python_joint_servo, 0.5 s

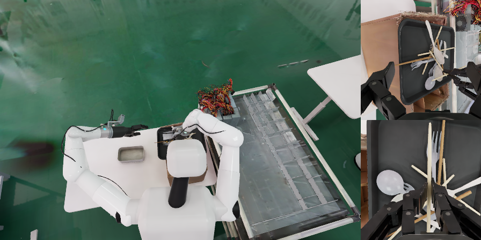R joints 131 -79 -88 66 -76 -82 48, 462 13 386, 16 28 -95, 97 13 20, 4. L joints -123 35 91 -39 40 87 -88, 514 211 456, 36 -72 -60, 3 -63 77, 97. Camera -107 -27 1581, 52 0 -85, -3 -100 -2
right.servo_j([2.285, -1.382, -1.534, 1.160, -1.326, -1.430, 0.832])
right.gripper.move(0.004)
left.servo_j([-2.153, 0.611, 1.592, -0.672, 0.694, 1.512, -1.528])
left.gripper.move(0.097)

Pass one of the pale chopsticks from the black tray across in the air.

right.servo_j([2.276, -1.364, -1.556, 1.002, -1.207, -1.387, 1.004])
right.gripper.move(0.000)
